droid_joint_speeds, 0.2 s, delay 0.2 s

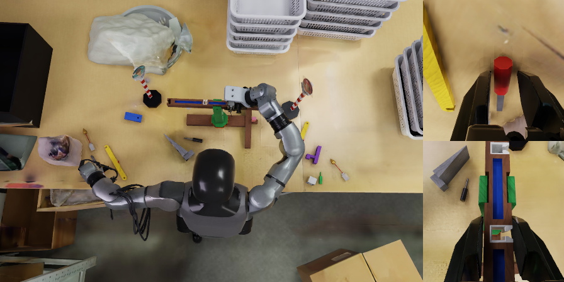R joints -105 -49 64 22 46 34 74, 331 -9 234, -3 66 -75, 100 4 0, 24. L joints 17 81 14 42 99 -57 15, 79 476 13, 15 15 -98, -66 75 1, 25. Camera -48 9 1340, 21 2 -98, 10 -100 0

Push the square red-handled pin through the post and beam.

[0.00, 0.00, 0.00, 0.00, 0.00, 0.00, 0.00, 1.00, -0.01, 0.02, -0.01, 0.02, 0.00, -0.01, -0.01, 1.00]
